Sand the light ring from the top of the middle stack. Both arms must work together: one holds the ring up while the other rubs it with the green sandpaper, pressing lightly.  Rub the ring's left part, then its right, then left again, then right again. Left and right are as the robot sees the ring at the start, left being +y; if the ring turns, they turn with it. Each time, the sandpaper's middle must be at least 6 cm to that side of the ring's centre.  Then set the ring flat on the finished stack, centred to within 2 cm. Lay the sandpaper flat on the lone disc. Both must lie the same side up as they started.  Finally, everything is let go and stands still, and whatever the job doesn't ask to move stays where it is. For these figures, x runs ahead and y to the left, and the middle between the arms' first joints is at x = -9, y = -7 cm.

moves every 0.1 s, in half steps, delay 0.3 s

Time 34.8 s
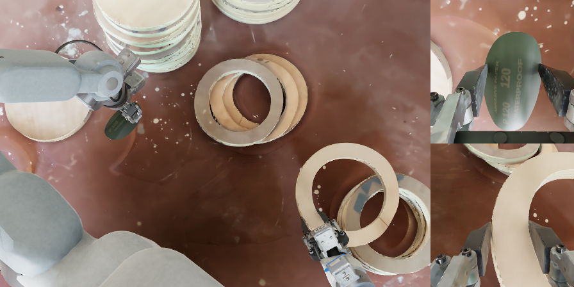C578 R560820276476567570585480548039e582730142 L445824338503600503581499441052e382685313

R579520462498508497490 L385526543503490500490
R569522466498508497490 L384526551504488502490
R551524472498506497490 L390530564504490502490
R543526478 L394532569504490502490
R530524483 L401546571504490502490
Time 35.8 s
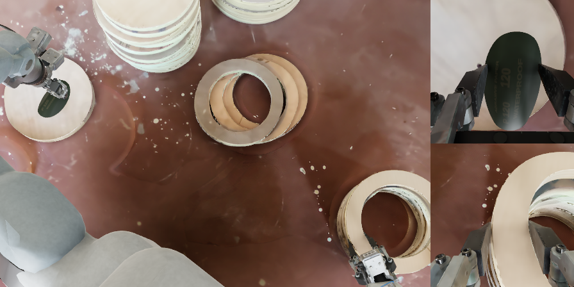C578 R587828264485568571588477541039e585723138 L396842359504600506589499454051e382686312

R502502496 L480528510e507532500
R502502496 L489518506
R502502496 L496508505
R502502496 L500504503
hold
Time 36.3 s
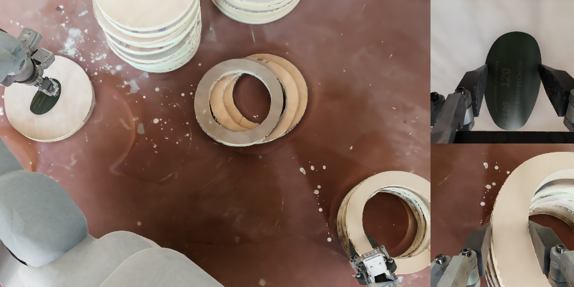C578 R588829264485568572589477540039e584725138 L388852364503600506589500455051e388696316

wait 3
R500502500
R500504500
R500506500
R498508501
R500500500 L500500500
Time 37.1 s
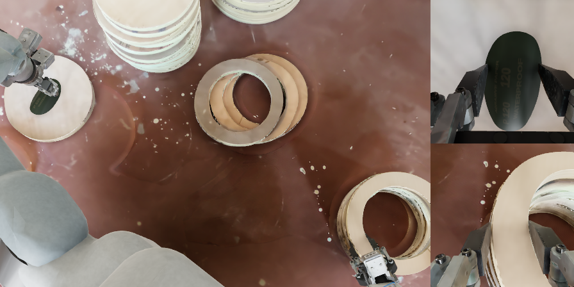C578 R588829263485568571589477540039e584724138 L388853364503600506589500455051e388697316

hold
hold
hold
R500502500500500500524 L500500500500500500536
R500502500500500500524 L500500500500500500536
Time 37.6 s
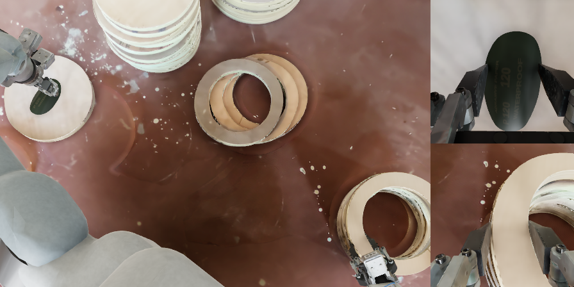C578 R588829263485568572589477540039e584725138 L388853364503600506589500455051e388697316

R500502500500500500521 L500500500500500500531
R500502500500500500507 L500500500500500500513
hold
hold
hold
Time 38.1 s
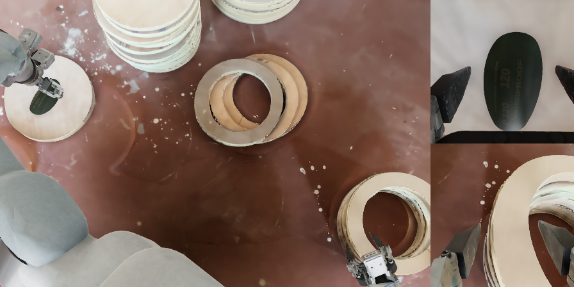C578 R588829263485568572589477540061e584725138 L388853364503600506589500455085e388697316

hold
R499496498 L500494500
R499492498 L500490500
R499470498 L497468500
R499450496 L499450498
R504428485 L498432494
R501416472 L501424484
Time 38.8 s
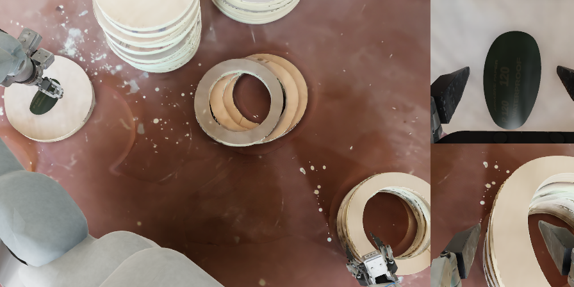C578 R588828263485568572589477540061e585723137 L388851363503600506589500455086e387695315

R503424463 L500432483
R499438461 L501444482
R497468475 L504470489
R493492490 L503488498
R493500500 L504498499
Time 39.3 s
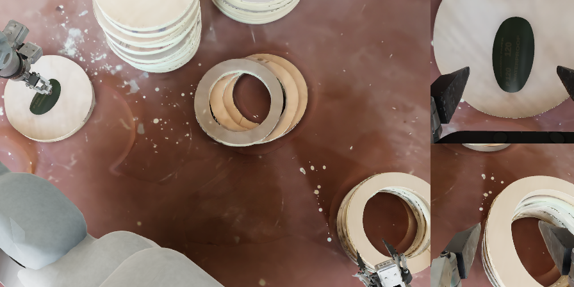C578 R591811258486568572589477539061e590707132 L385835361503600506589501455086e379683309

R496500501
hold
hold
hold
hold
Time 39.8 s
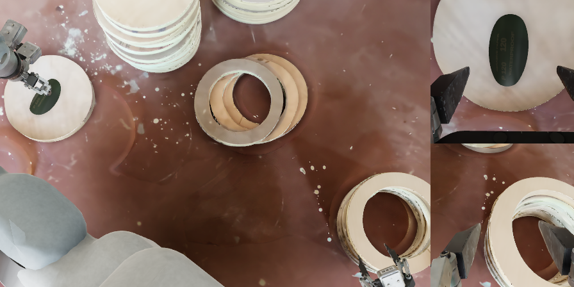C578 R590809256485568572589477540061e592701132 L386833359503600506589500455086e377680307

hold
hold
hold
hold
hold
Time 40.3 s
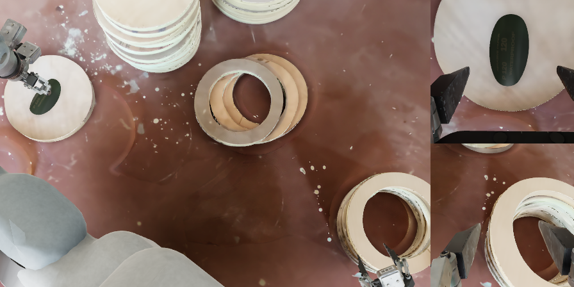C578 R590809256485568572589477540061e592701132 L386833360503600506589500455086e377680307

hold
hold
hold
hold
hold
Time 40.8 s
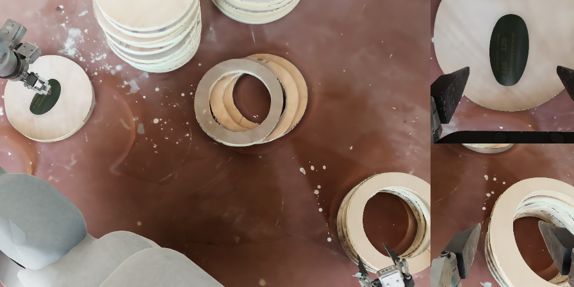C578 R590809256485568572589477540061e592701132 L386833360503600506589500455086e377680307

done
